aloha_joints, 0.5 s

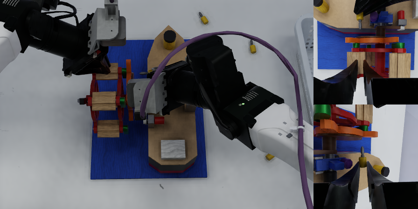R joints 38 93 61 -1 -21 -65, 353 5 146, 40 75 -52, 74 8 67, 12. L joints -16 104 92 -58 45 62, 354 100 174, 4 -75 -66, -100 -5 0, 9. Camera 4 4 860, 37 0 -93, 2 -100 1
[-0.284, 1.816, 1.614, -1.008, 0.781, 1.088, 0.11, 0.659, 1.630, 1.060, -0.024, -0.362, -1.140, 0.15]

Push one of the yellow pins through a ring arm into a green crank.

[-0.280, 1.832, 1.607, -0.987, 0.801, 1.092, 0.11, 0.684, 1.679, 1.110, 0.017, -0.315, -1.142, 0.00]
